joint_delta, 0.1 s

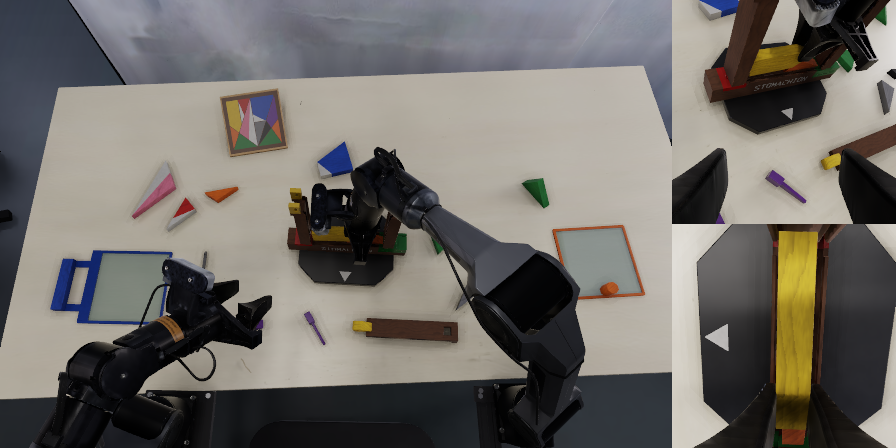R joints 38 115 -87 7 62 -51, 314 -30 102, 1 11 -99, 100 -9 0, 15. L joints -18 41 -28 -34 40 17, 171 140 221, 53 -56 -64, -47 -82 33, 58. Camera 7 6 907, 37 0 -93, -3 -100 -1

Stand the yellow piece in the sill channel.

R500500501499495500485 L500500500500500500501
